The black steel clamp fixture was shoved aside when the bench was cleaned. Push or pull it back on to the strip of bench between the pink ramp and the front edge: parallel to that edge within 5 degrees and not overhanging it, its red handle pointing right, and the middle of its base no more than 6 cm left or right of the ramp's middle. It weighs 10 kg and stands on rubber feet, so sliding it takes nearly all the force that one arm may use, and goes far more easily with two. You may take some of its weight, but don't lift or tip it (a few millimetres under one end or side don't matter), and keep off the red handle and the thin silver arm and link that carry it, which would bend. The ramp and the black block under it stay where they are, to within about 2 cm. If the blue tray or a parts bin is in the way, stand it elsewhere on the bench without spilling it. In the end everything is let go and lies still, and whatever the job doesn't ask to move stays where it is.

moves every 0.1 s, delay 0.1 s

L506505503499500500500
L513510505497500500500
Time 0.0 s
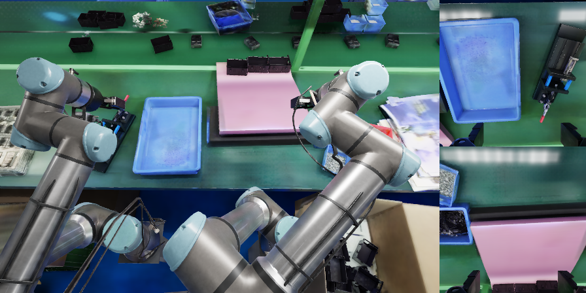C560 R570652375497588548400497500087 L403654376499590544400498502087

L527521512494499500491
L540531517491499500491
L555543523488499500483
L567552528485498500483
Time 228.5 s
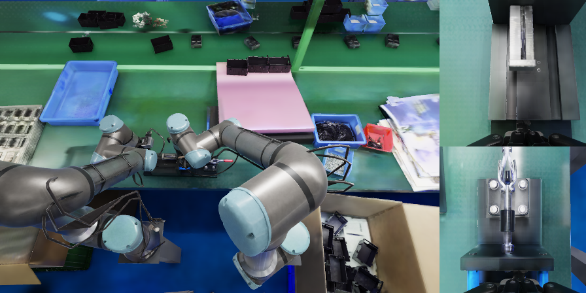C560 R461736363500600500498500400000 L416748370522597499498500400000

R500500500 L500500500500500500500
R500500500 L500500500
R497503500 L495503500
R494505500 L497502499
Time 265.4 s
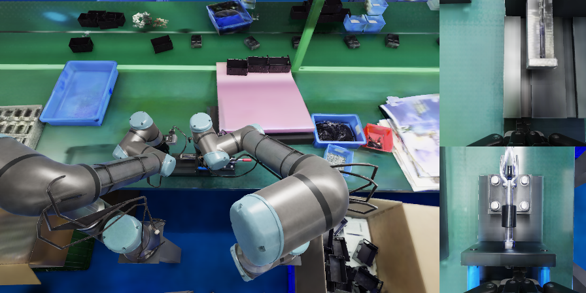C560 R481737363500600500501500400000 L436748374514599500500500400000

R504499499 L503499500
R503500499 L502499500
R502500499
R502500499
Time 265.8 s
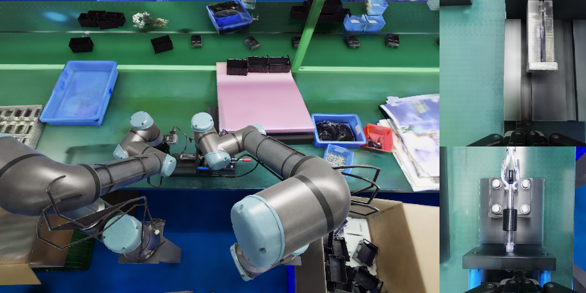C560 R482736364500600500501500400000 L436748374514599500500500400000

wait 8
R520494499 L520490503
R539487498 L538482507
R539488499 L538482507
R500500500500500500500 L500500500500500500500
R500500500 L500500500
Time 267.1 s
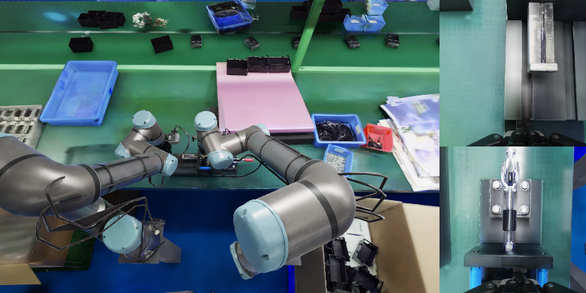C560 R484735363499600500501500400000 L438747375514599500501500400000

R496502500 L504499501
R496500501 L505498501
R496501500 L504498501
R497501500 L502499500
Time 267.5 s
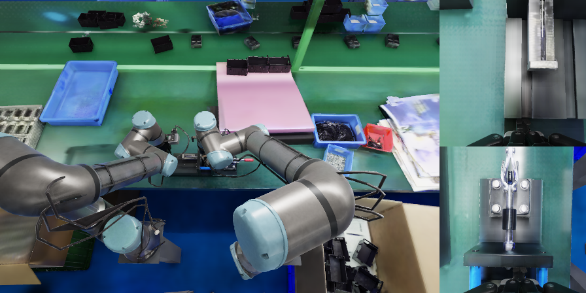C560 R484735363499600500501500400000 L438747375513599500501500400000

R497501501
R498500501
R498500501
R498500501
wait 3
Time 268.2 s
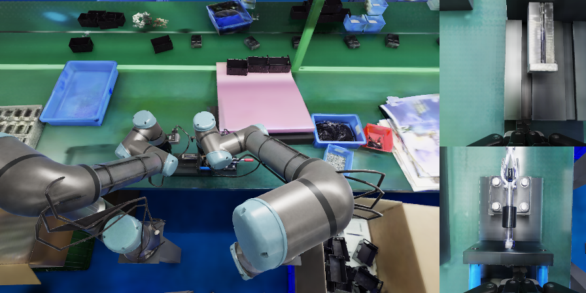C560 R483735363499600500502500400000 L438747375513599500501500400000

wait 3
R501502500 L499503500500500499500
R501504500500501499500 L498506500
R503506500 L498506500
R504508499 L498505499
R506506499 L501502499
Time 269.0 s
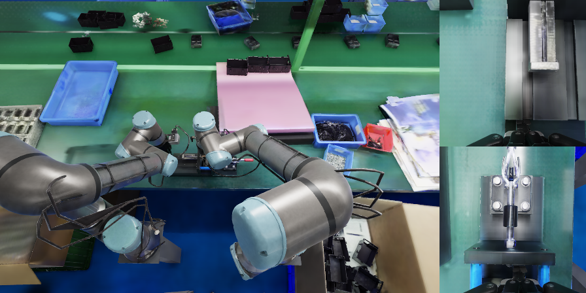C560 R483736364499600500501500400000 L438748375514599500501500400000

R507503498 L503499499
R506501499 L503499499
R505500499 L503499499
R503499499 L502499500
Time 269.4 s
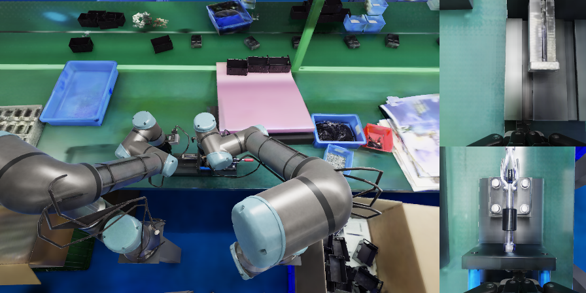C560 R484737364500600500501500400000 L438748375514599500501500400000

R502500499
R502500499
R502500499
R502501499
R502501499
R502501499
R502501499
R502501499
R502501499
R502501499
R521494499 L520490503
R540487499 L538482506
R540487499 L538482506
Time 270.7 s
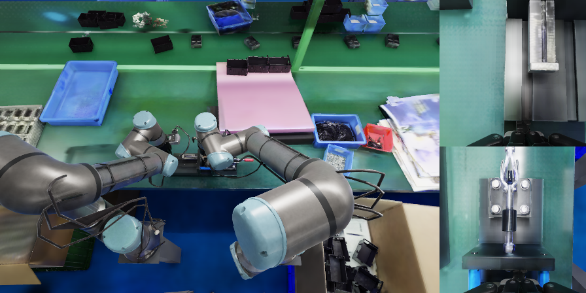C560 R485736363499600500501500400000 L439748375513599500501499400000

R500500500500500500500 L500500500500500500500
R500500500 L500500500
R496503500 L496502499
R494503500 L491504499
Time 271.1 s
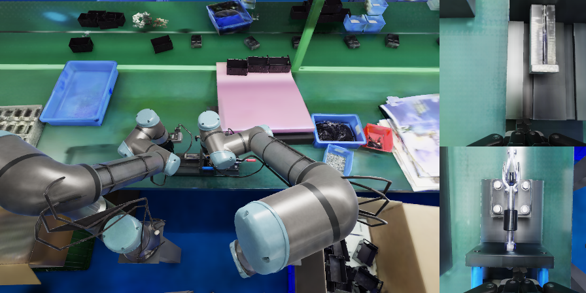C560 R487735364499600500501500400000 L441746375513599500501499400000

R494502500 L491504498
R495500500 L493504498
R497500501 L496503499
R498500501 L498502499
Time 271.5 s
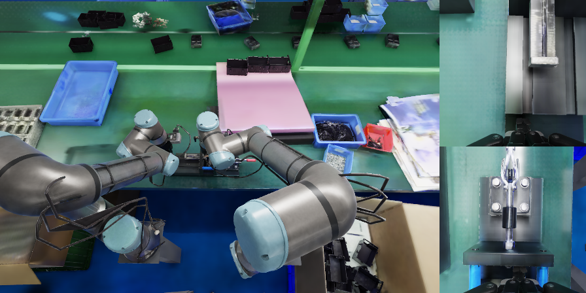C560 R486735363499600500501500400000 L439747375513599500501500400000

L499501499
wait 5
R501502499500501499500 L504503501500501499500
R501504499500501498500 L507505502
R503506499 L507505502
R504508499 L506504502
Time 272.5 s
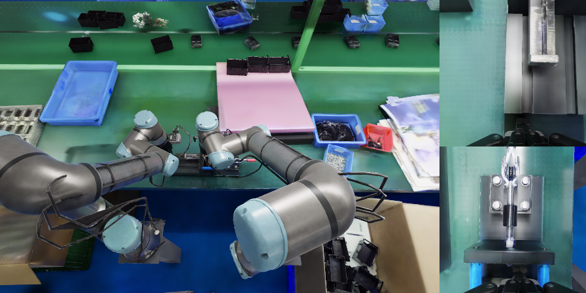C560 R485736364499600500500500400000 L439748375513599499501499400000

R506505499 L506501501
R507502498 L506498501
R506501498 L505497501
R505500499 L504497501
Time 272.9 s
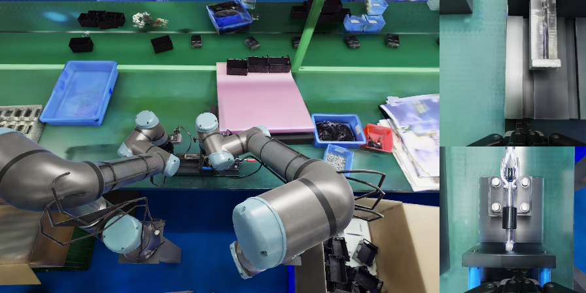C560 R486737364500600500500500400000 L441749375514599499500499400000

R503499499 L503498500
R502500499 L502498500
R502500499
R502500499
